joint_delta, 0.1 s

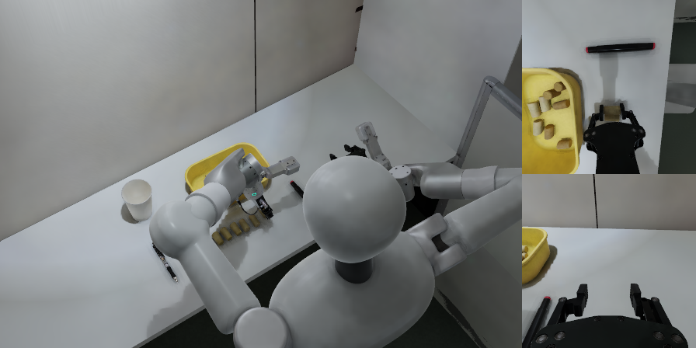R joints 20 91 -53 -124 85 -7 -28, 467 -326 126, 90 9 -42, 10 -99 0, 48. L joints -102 4 125 -71 -79 40 -33, 462 -58 40, 4 -26 -96, -99 -10 -1, 38. Camera -460 494 1695, 51 -30 -81, -51 -86 0

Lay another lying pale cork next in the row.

R500500500500500500500501 L522500491510524502496490
